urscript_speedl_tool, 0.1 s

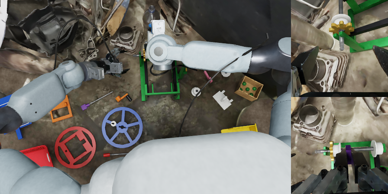R 37 919 429, -4 88 46, 100 1 6, 7. L -79 997 392, 66 61 44, 4 55 -83, 80. Camera 1194, 0 98 22, 100 0 0

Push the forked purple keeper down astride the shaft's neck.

speedl(in_tool([0.005, -0.116, 0.033, 0.00, 0.00, 0.00]), a=5) # right
rq_move(255) # right
speedl(in_tool([0.008, 0.005, 0.015, 0.00, 0.00, 0.00]), a=5) # left
rq_move(53) # left
